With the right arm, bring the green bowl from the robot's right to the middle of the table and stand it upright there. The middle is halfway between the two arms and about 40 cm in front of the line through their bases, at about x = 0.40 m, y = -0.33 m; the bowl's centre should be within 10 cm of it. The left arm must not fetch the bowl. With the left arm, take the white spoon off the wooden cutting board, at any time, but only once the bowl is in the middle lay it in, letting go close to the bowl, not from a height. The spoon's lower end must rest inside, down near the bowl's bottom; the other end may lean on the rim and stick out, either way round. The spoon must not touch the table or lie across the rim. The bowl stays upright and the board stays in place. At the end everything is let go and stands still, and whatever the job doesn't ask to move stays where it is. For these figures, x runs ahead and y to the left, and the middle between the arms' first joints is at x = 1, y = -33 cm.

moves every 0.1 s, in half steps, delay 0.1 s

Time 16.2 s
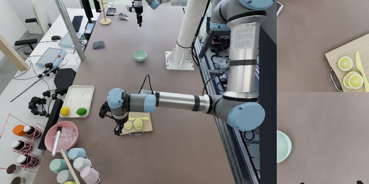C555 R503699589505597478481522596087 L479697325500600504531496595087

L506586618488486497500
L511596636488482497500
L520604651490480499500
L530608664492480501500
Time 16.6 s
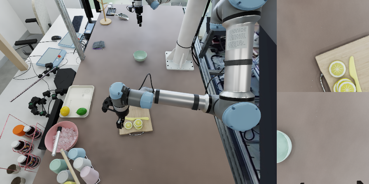C555 R503699589505597478481522596087 L480707338501600499525500597087

L540610673494478502500
L551608678496478502500
L561604678498478504500
L568596673502478504500
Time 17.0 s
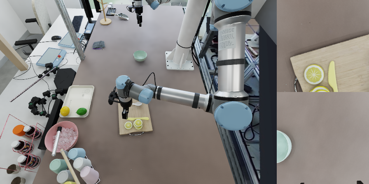C555 R503699589505597478481522596087 L484720358501600496516503599087

L574586663504480504500
L572574649506480502500
L569562629508482501500
L561548605506486502500
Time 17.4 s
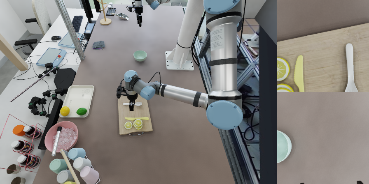C555 R503699589505597478481522596087 L492731377500600497507502600087

L547534578506490502500
L530522550504494500500
L518512529
L509506515
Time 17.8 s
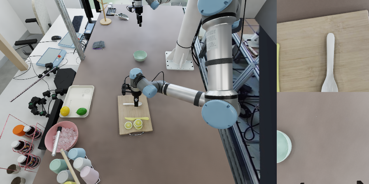C555 R503699589505597478481522596087 L498735388500600500502500600087

L505502508
L502500506
hold
hold
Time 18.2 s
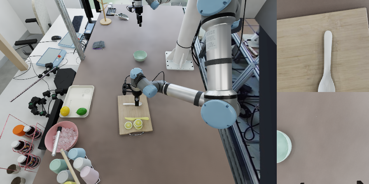C555 R503699589505597478481522596087 L499736389500600500502500600087

hold
hold
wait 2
L490504499500500500460
L482506497500500500460
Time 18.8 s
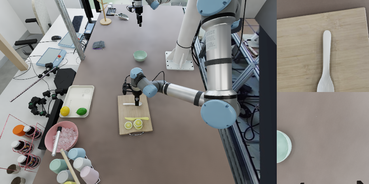C555 R503699589505597478481522596087 L499736389500600500502500600087

L474510496500500500460
L467512495
L465516495500502500462
L465518495500502500477
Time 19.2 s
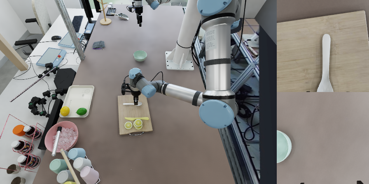C555 R503699589505597478481522596087 L496737390500600501502499600054

L467522495500502500490
L467524495500502500490
L472528496
L476530496
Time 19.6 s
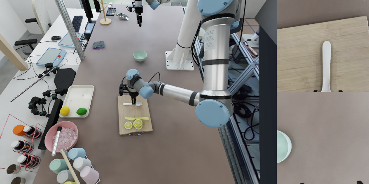C555 R503699589505597478481522596087 L492739389500600501503499600037

L482534495
L486536497
L492536497
L496534498
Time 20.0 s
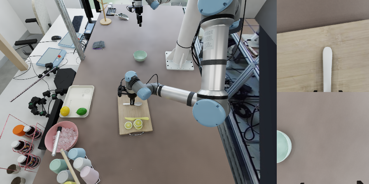C555 R503699589505597478481522596087 L490743389500600501503499600037

L498528498498500500463
L498522498498500500463
L498516498498500500463
L500510498
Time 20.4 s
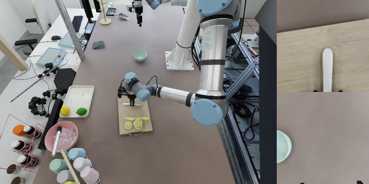C555 R503699589505597478481522596087 L490747389500600500504500600031

L500506498500500500475
L500504498500500500487
L500504498500500500487
L500502498500500500487
L500486498
L500470498
L500440504
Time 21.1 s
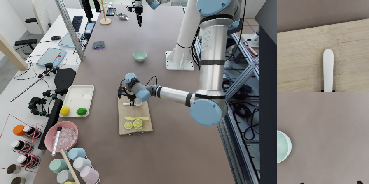C555 R503699589505597478481522596087 L490747389500600500504500600013

L500412506
L505390532
L507376558
L511376589
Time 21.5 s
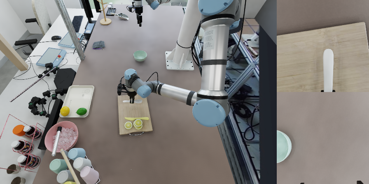C555 R503699589505597478481522596087 L490738391500600500504500600013

L513380611
L515386629
L515392637
L516396643
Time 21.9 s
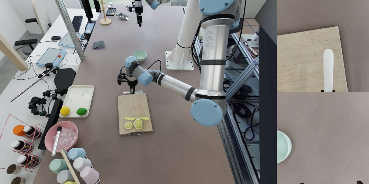C555 R503699589505597478481522596087 L491723404500600500504500600013

L516398645
L515408631
L514418617
L511442581
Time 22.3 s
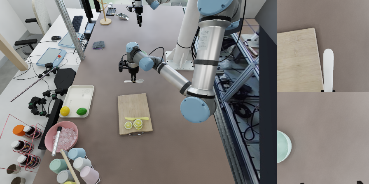C555 R503699589505597478481522596087 L493711421500600500504500600013

L508462551
L504480528
L503490512
L500496506
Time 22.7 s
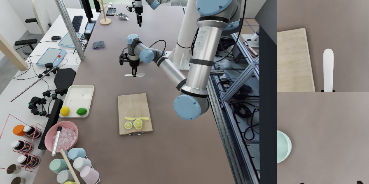C555 R503699589505597478481522596087 L494706429500600500504500600013

hold
hold
hold
hold
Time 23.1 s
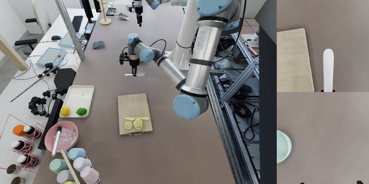C555 R503699589505597478481522596087 L494705429500600500504500600013

hold
L496506504498502502490
L486518523497502506490
L470538555491502513490
L454562594488504521490
L441582641484504529490
L437594690485506537490
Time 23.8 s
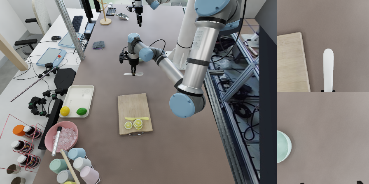C555 R503699589505597478481522596087 L491709435495600497504503600013

L443598737488506545490
L460576698493504537490
L477568729497504542490
L495558755504504544490
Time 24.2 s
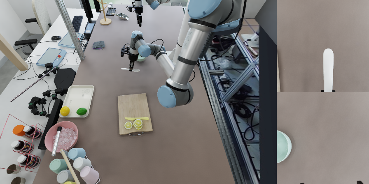C555 R503699589505597478481522596087 L484720459479597491506510599013

L503542706503502536490
L519534737507502540490
L539522752511500539490
L537514702511500531490
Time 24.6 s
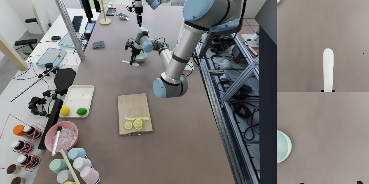C555 R503699589505597478481522596087 L483726486463593493505510599013

L550506713515500531490
L559496704517500531490
L560490690516500527490
L553488654516500523490
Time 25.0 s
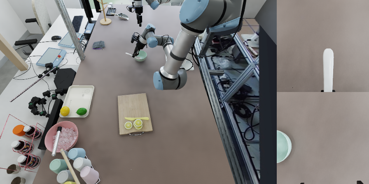C555 R503699589505597478481522596087 L489727512451587498504505600013

L539490605511500515490
L523494562507500509490
L513496533
L505498516
